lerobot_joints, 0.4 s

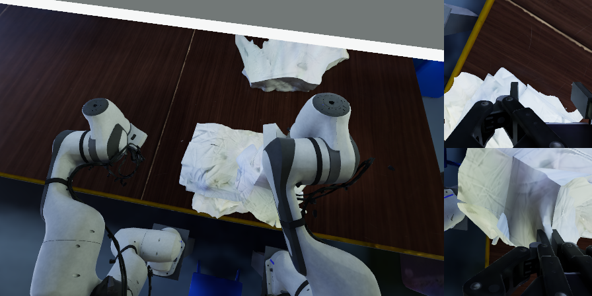R joints -11 -30 25 -106 11 77 95, 339 -144 539, -3 -3 -100, 99 12 -3, 9. L joints 5 -37 12 -136 7 100 72, 339 429 395, 0 0 -100, 87 50 0, 63. Camera 82 29 1218, 38 7 -92, 18 -98 0
{"right_j1.pos": -11.2, "right_j2.pos": -30.0, "right_j3.pos": 24.7, "right_j4.pos": -106.5, "right_j5.pos": 10.9, "right_j6.pos": 76.7, "right_j7.pos": 94.7, "right_grip.pos": 10, "left_j1.pos": 5.0, "left_j2.pos": -36.7, "left_j3.pos": 11.7, "left_j4.pos": -136.2, "left_j5.pos": 7.0, "left_j6.pos": 99.9, "left_j7.pos": 71.9, "left_grip.pos": 71}

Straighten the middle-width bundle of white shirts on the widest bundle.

{"right_j1.pos": -12.7, "right_j2.pos": -18.0, "right_j3.pos": 34.8, "right_j4.pos": -107.8, "right_j5.pos": 10.2, "right_j6.pos": 92.0, "right_j7.pos": 104.1, "right_grip.pos": 0, "left_j1.pos": 5.0, "left_j2.pos": -36.7, "left_j3.pos": 11.7, "left_j4.pos": -136.2, "left_j5.pos": 7.0, "left_j6.pos": 99.9, "left_j7.pos": 71.9, "left_grip.pos": 70}
